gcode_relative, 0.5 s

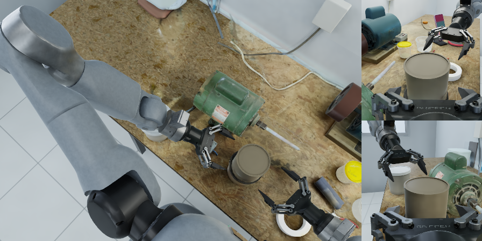R 316 -11 180, 15 95 -29, 99 -16 0, 101. L 299 126 184, 32 -84 -44, -93 -36 0, 102. Camera 26 109 1034, 28 23 -93, 64 -77 0

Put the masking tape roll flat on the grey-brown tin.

T1 G91 G1 X0.2 Y-1.6 Z1.6 A0.0 B0.0 C0.0 S101.8
T2 G91 G1 X-0.4 Y1.3 Z1.8 A0.1 B-0.1 C-0.1 S101.8
